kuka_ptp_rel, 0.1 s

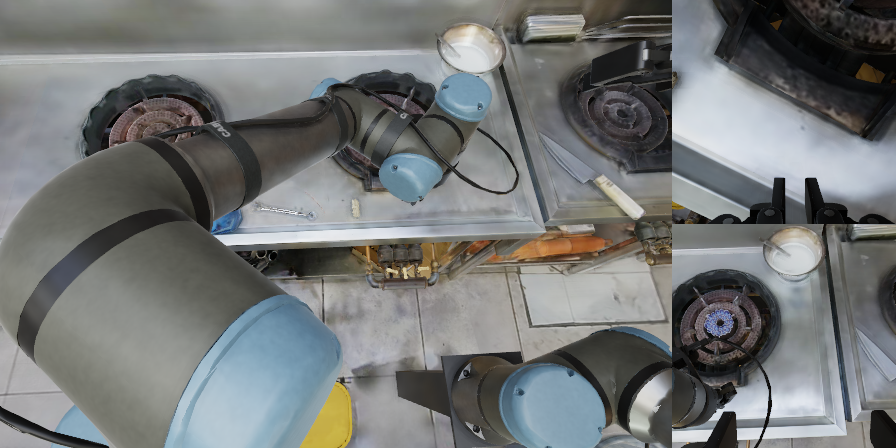R joints -74 -54 -110 -78 82 16, 376 -377 430, 49 -2 -87, -3 -100 0, 88. L joints -130 -121 -91 -60 89 -68, 407 -209 63, 0 0 -100, 47 -88 0, 16. Camera 70 -1 766, 37 -4 -93, -5 -100 2

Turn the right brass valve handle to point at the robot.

L: PTP_REL {A1 -1.99, A2 1.08, A3 -2.09, A4 1.15, A5 -0.21, A6 -5.14}
